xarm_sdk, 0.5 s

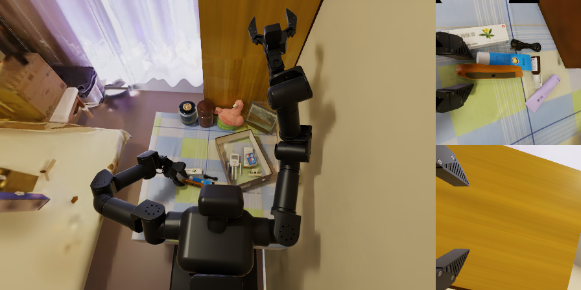R 708 -151 893, 99 10 13, 6 -96 27, 108. L 335 214 32, -8 -42 -91, -98 20 0, 46. Camera -119 11 1429, 45 0 -89, 5 -100 2
right.set_servo_cartesian([708.3, -151.2, 892.8, 65.1, -72.5, 119.6])
right.set_gripper_position(850)
left.set_servo_cartesian([335.3, 214.2, 31.9, -179.8, -25.1, -101.8])
left.set_gripper_position(361)

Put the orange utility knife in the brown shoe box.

right.set_servo_cartesian([708.3, -151.3, 892.9, 64.8, -72.4, 120.0])
left.set_servo_cartesian([334.8, 214.3, 22.3, -180.1, -25.1, -101.7])
left.set_gripper_position(0)
